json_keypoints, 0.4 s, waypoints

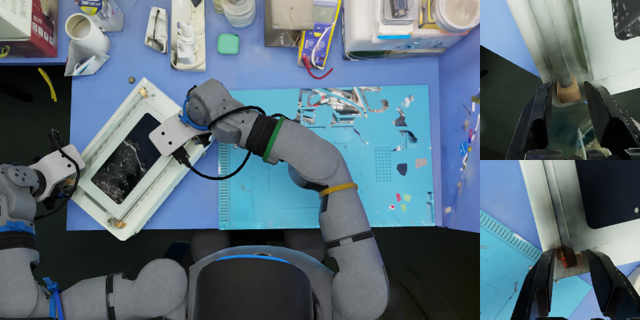R 259 128 115, -15 31 -94, 79 60 7, 31. L 164 371 113, 6 -10 -99, -83 -55 1, 31. Camera 146 8 847, 8 4 -100, 0 -100 -4
{"right": {"points": [277.1, 90.3, 227.7, 238.3, 112.6, 113.4, 278.9, 143.5, 117.1]}, "left": {"points": [156.6, 382.3, 232.0, 142.7, 356.5, 112.9, 184.8, 384.6, 112.6]}}

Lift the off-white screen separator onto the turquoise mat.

{"right": {"points": [277.1, 88.9, 221.8, 250.7, 119.9, 108.5, 266.5, 132.1, 110.0]}, "left": {"points": [155.1, 383.1, 229.9, 153.4, 365.0, 110.9, 170.0, 376.1, 110.6]}}
